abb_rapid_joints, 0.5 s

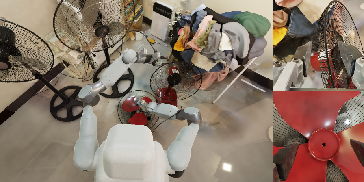R joints -2 59 -81 78 71 -22 4, 487 -35 112, 29 38 -88, 82 -58 2, 79. L joints -18 -79 37 -55 -43 21 46, 673 -217 643, 22 -89 -39, -97 -15 -21, 41. Camera -2 -15 1505, 44 0 -90, 4 -100 1
T_ROB_R: MoveAbsJ [-1.8,59.1,-80.6,77.6,71.3,-22.0,4.2], vmax, fine, tool0;
T_ROB_R: g_MoveTo 78.9;
T_ROB_L: MoveAbsJ [-18.5,-79.2,36.6,-55.2,-42.9,21.4,46.2], vmax, fine, tool0;
T_ROB_L: g_MoveTo 41.2;

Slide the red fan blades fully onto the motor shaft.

T_ROB_R: MoveAbsJ [-3.8,61.1,-81.2,73.1,70.5,-19.9,2.8], vmax, fine, tool0;
T_ROB_R: g_MoveTo 80.0;
T_ROB_L: MoveAbsJ [-18.7,-82.7,37.4,-51.4,-42.4,20.4,45.7], vmax, fine, tool0;
T_ROB_L: g_MoveTo 34.3;
